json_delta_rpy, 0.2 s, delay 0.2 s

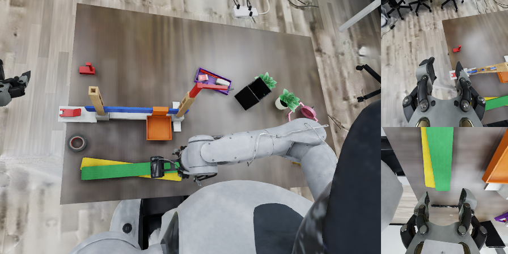R 204 29 59, -1 5 -100, 100 2 -1, 75. L 434 490 270, 82 -16 -56, -19 -98 0, 47. Camera 141 208 875, 24 -26 -94, -6 -96 26

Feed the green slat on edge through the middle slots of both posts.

{"right": {"position": {"x": -5.2, "y": -1.6, "z": -0.9}, "rotation": {"roll": -0.5, "pitch": 0.6, "yaw": 0.1}, "grip": 0.63}}
